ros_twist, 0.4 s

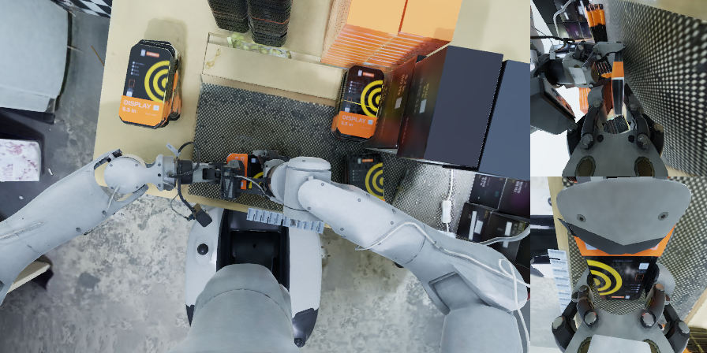R 292 -22 26, 2 35 -94, 100 -2 1, 93. L 294 31 57, -1 -93 -37, 1 37 -93, 14. Camera 358 -30 717, -11 0 -99, 2 -100 0

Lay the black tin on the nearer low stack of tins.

right_twist: {linear: {x: 0.000, y: -0.002, z: -0.001}, angular: {x: 0.00, y: 0.01, z: 0.00}}
right_gripper: {position: 0.075}
left_twist: {linear: {x: 0.001, y: -0.015, z: -0.007}, angular: {x: 0.00, y: 0.00, z: 0.00}}
left_gripper: {position: 0.010}
